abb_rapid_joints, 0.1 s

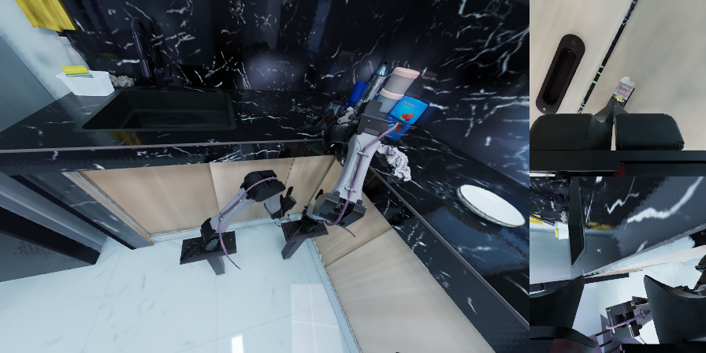R joints -37 59 94 -80 -57 29, 199 -188 35, 81 44 -38, -14 -49 -86, 86. L joints -74 135 56 34 -40 113, 254 -165 -418, 77 -34 -54, 5 88 -48, 0. Camera -260 122 335, 65 -23 -72, -22 -97 11
T_ROB_R: MoveAbsJ [-37.2,59.3,94.4,-80.1,-57.4,28.9], vmax, fine, tool0;
T_ROB_R: g_MoveTo 86.0;
T_ROB_L: MoveAbsJ [-74.1,135.2,55.6,34.5,-39.8,112.6], vmax, fine, tool0;
T_ROB_L: g_MoveTo 0.0;

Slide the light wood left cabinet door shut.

T_ROB_R: g_MoveTo 87.0;
T_ROB_L: MoveAbsJ [-74.1,133.9,55.8,35.2,-40.7,112.0], vmax, fine, tool0;
